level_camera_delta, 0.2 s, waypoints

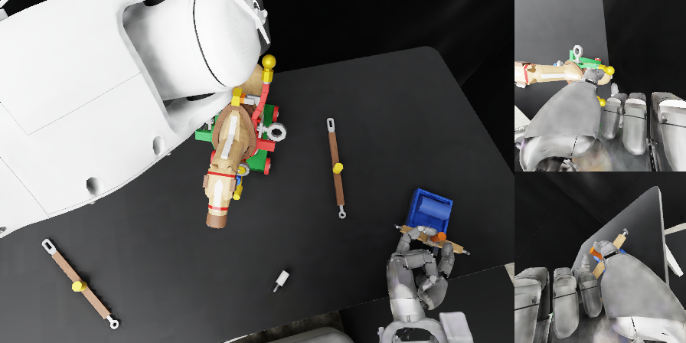R 341 626 90, 74 -13 66, 67 1 -74, 22, tips -39 -85 193, -36 -113 193, -18 -80 94, 2 -81 88, 23 -81 82. L -56 387 321, -47 76 44, 68 -1 73, 32, tips -41 80 195, -40 119 195, -17 77 97, 3 78 91, 24 78 85. Camera 727, 0 94 34, 100 0 0

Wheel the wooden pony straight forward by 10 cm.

R490478491500500500503t500499500i500501500l500500500 L500500500500500500501t500500500i500499500l500500500
